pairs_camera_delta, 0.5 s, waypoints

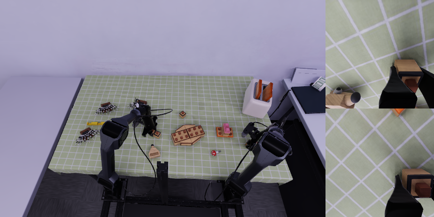R 513 210 1056, -11 47 88, 70 -59 40, 39. L -64 147 1116, 19 63 75, 48 -73 49, 31. Camera 1016, -2 -57 -82

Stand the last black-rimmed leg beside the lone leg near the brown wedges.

R: position x=-1 y=+0 z=+1 rotation rx=+0.0 ry=-0.1 rz=-0.1 grip=-39 | L: position x=+2 y=+0 z=-1 rotation rx=-0.1 ry=+0.0 rz=+0.1 grip=-31
